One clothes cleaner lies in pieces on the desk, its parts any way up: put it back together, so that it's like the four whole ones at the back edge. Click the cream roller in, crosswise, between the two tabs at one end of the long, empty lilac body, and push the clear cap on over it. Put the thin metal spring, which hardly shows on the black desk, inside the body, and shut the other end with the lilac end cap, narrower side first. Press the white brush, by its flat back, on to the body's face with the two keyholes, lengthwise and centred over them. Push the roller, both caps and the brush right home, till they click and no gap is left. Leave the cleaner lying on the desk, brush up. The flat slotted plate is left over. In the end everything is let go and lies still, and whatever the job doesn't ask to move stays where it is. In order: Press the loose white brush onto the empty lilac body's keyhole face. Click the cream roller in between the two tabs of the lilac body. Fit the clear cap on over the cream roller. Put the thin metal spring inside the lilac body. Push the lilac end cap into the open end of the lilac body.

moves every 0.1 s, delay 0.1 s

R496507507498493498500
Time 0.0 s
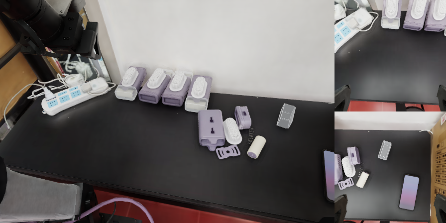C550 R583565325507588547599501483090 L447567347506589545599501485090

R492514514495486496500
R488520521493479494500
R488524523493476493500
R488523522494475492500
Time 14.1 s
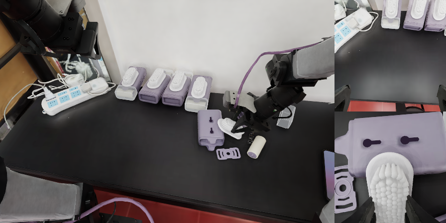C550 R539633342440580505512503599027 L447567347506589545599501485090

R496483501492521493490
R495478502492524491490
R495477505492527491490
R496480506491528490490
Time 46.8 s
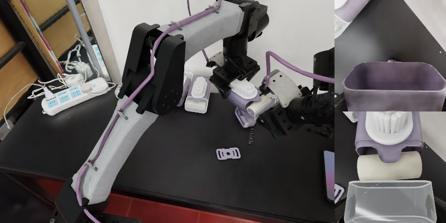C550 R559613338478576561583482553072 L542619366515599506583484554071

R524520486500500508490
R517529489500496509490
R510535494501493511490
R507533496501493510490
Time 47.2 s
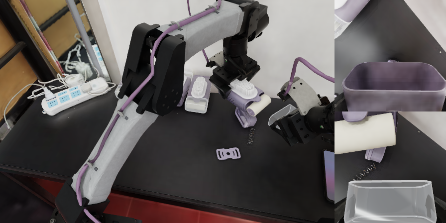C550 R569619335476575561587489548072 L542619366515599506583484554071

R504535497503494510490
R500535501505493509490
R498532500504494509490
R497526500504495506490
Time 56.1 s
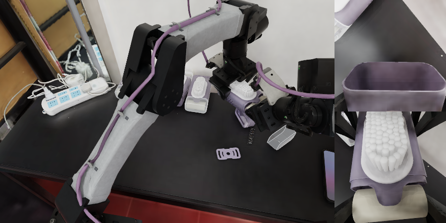C550 R553616347473566570586484548063 L541621367514599507582485555071

R496494507 L503494497
R496494506 L502494497
R497494505 L503494496
R498494505 L503494496
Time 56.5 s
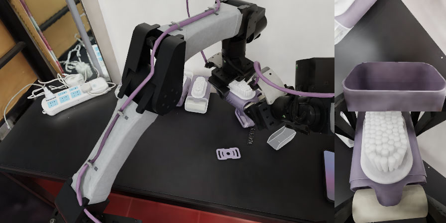C550 R553616348473566570586484548063 L541621368514599507582485555071

R498494505 L503494496
R498494504 L503494496
R498494504 L504494496
R498494504 L504495496
R498494504 L503495496
R498495503 L503496495
R499496503 L504496495
R499497502 L504498495
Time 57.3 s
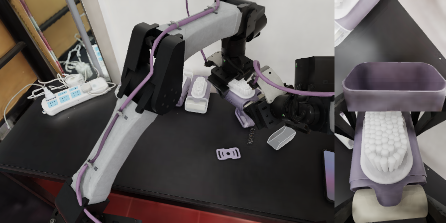C550 R553616348473566570586483548063 L540620368513599509582484555071

R499497501 L504499494
R499497501 L504499494
R499498501 L503499494
R499497501 L504499494
R499498501 L503499494
R499498501 L503499494
R499498501 L504499494
R499497501 L503499494
R499497501 L503499494
R499498501 L503499494
R501497499501501501490 L503499494
R504497497501502501490 L503499494
R504497497501502501527 L503499494
R504498497501502501527 L503499494
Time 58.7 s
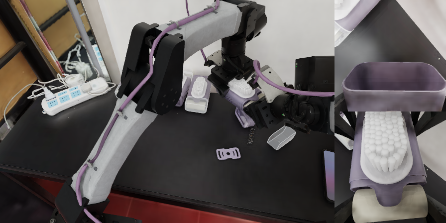C550 R553615349473565571586483548064 L540619368514599509582484555071

R504499496501502501523 L503501494498501499490
R506506491497503500500 L495503509502498502490
R506510488494503500500 L486506522505495503490
R507513486492504500500 L483507527506494504490
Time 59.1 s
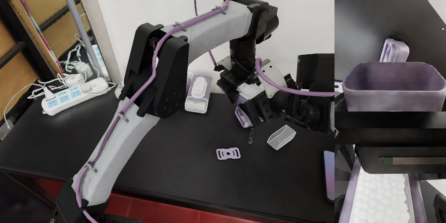C550 R552611351471559575585480548088 L546617360519598501585483551071

R514514473492503500500 L486507522505495504490
R520513461492503500500 L492507514504497504490
R518514465492502499500 L498507506503499503490
R520519468493499502500 L500507502502500503490
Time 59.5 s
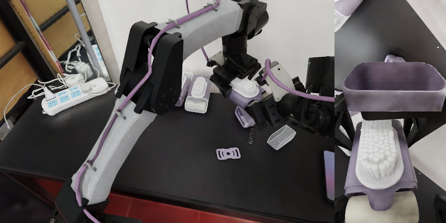C550 R556610346473559576587481545089 L542617365517598505582483554072

R522528469492495507500 L501507500
R527532466492495509500 L501507499
R517527472493494507500 L499507498
R504527478494491508500 L500507497
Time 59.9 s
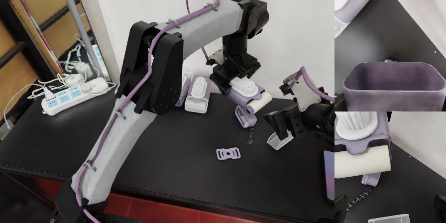C550 R567613340473559576589485543089 L542617367516598508582482555072

R498530481494490509500 L500506496
R500531482494492509500 L501502497
R500528484495493508500 L501499498
R498521487497494506500 L501499498
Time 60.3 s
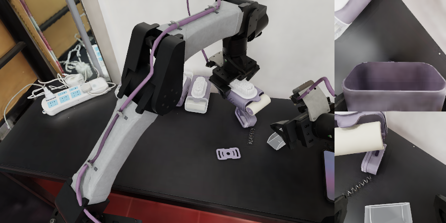C550 R570619337465559573587492548089 L542619367515599507582484555072

R498518489498495506500 L502499499
R498516490498495505500
R498517490497496505500
R498516490497496505500
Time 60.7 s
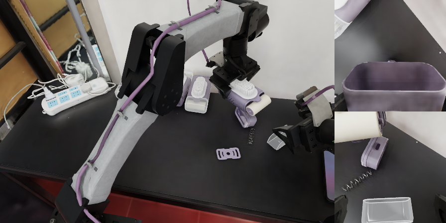C550 R572622336461558572586495551089 L542619366515599507582484554072

R498515490497497505500
R498512491497497504500
R496509493498498504500
R495507493498498503500
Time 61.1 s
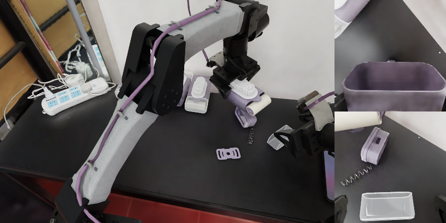C550 R573624335459558571585497552089 L542619366515599507582484554072

R495507493497498504500
R495508493496498504500
R495509493496499504500
R496508493496499503500
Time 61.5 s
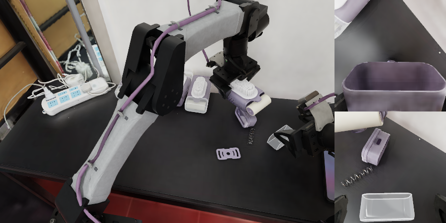C550 R572624335458557571585497553089 L542619366515599507582484554072

R497505494497500502500
R497504495498500502500
R497503497
R498503497
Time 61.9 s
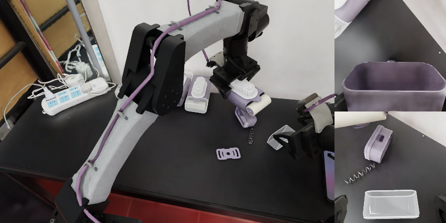C550 R572625334457557569585499553089 L542619366515599507582484554072

R498503497
R499502498
hold
hold
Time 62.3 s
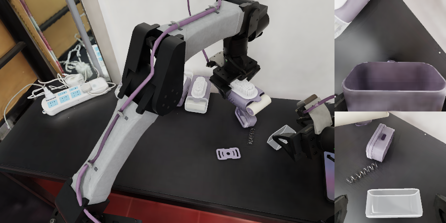C550 R571626333456558569584500553089 L542619366515599507582484554072

hold
R502510502500499500500
R503517503
R504517504
R503512506503498497500
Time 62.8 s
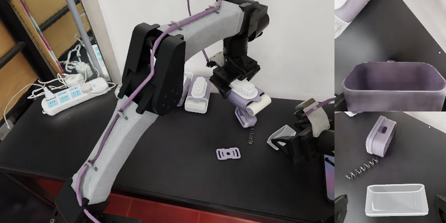C550 R571630333454559567584505554089 L542619366515599507582484554072

R503508508505498496500
R502508508504498497500
R500507507504498497500
R500504507504498497500
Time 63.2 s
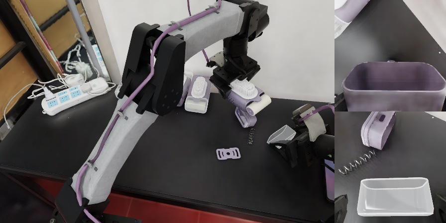C550 R572635333454559566584505554089 L542619366515599507582484554072

R500504506504499497500
R500505506504499497500
R499506505503499498500
R500504506503499498500
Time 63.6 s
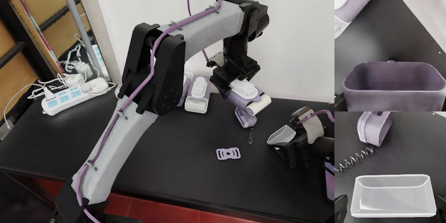C550 R572637333455559567584504554089 L542619366515599507582484554072

R500500506503499498500
R500498505503499498500
R499498505503499498500
R499498504
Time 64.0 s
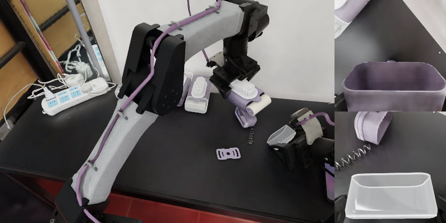C550 R572638334455559567584503554089 L542619366515599507582484554072

R499498504
R499499503
R499499502
hold
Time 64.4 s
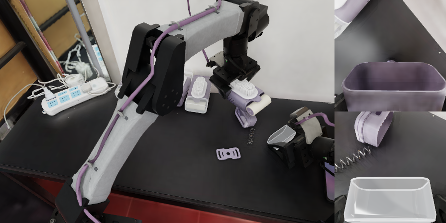C550 R572638335455558568584500555089 L542619366515599507582484554072

hold
R500500500499500500460
R500501499499500500460
R500501499499500500460
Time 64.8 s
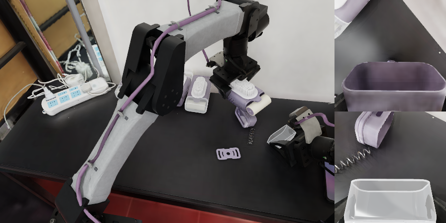C550 R572638335455558568583500555072 L542619366515599507582484554072

R500500499499500500460
R500500499499500500460
hold
R501500500
R500500500
hold
R498482499499501497490
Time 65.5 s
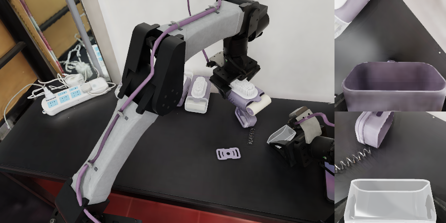C550 R572638335455558568583500555072 L542619366515599507582484554072

R495463498499501494490
R488448498501501490490
R484446497500502489490
R476456498497504489490
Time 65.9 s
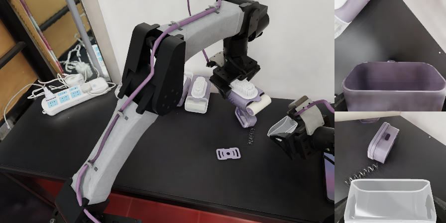C550 R568625335458558569582492557072 L542619366515599507582484554072

R474463501495506489490
R484479505495507492490
R498491508496509496490
R508501510497509498490
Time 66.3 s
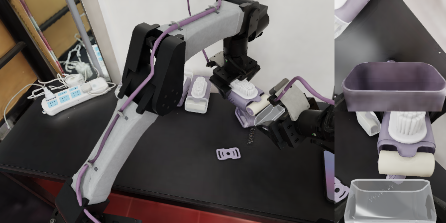C550 R557614334462564567579485559072 L542619366515599507582484554072

R507500513499507498490
R504496516501505498490
R504492516503504498490
R506490515505504498490
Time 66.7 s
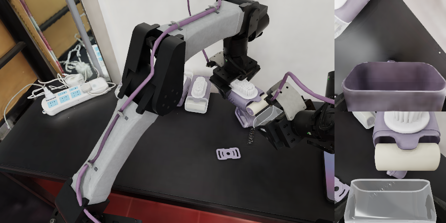C550 R557616335465568565581488557072 L542619366515599507582484554072

R507489513506503498490
R506489513506503498490
R506489513506503498490
R506489513506502498490
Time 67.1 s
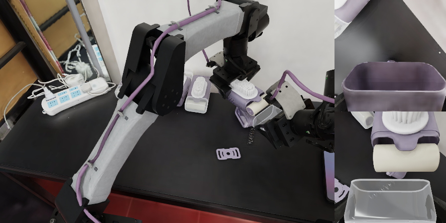C550 R557616335465568565582488556072 L542619366515599507582484554072

R505490512506502498490
R504492509505501498490
R503495505
R501498502
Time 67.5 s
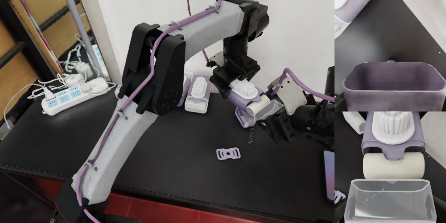C550 R558614338468565568583484554072 L542619366515599507582484554072

hold
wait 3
R498501502
R497501505
R496501507499500501490
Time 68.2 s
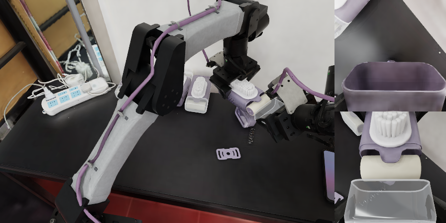C550 R558614339468565569583483554072 L542619366515599507582484554072

R496501508
R496501508
R496500507
R498500504
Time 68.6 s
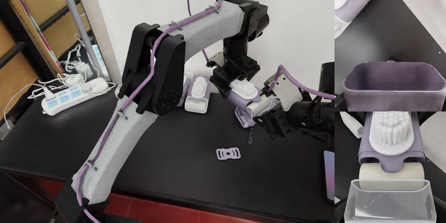C550 R557614341467566568582485555072 L542619366515599507582484554072

R500500502
hold
hold
hold
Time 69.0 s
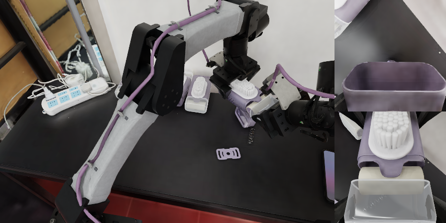C550 R557614341468565569583484554072 L542619366515599507582484554072

R499501502
R497501505
R496501507
R495500508
R498499506
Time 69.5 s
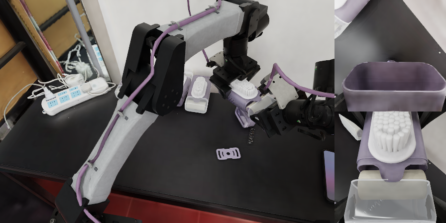C550 R555615343467566568583485554072 L542619366515599507582484554072

R498499506
R498499506
R498499505
R499499503
